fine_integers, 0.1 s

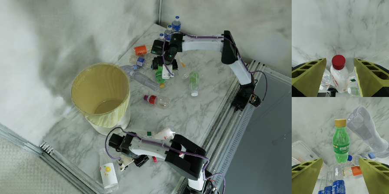R 461 -145 106, 21 -5 -98, 77 62 13, 82. L 306 331 39, -4 -15 -99, 95 -32 1, 61. Camera 128 518 1029, 29 -42 -86, -83 -56 -1
46055,-14510,10592,12753,26327,646,8228,30645,33050,3856,24651,17728,-1873,6104

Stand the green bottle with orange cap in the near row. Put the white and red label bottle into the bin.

47306,-13742,12303,12516,25531,2088,8184,30184,32807,2687,24630,17787,-2205,6019
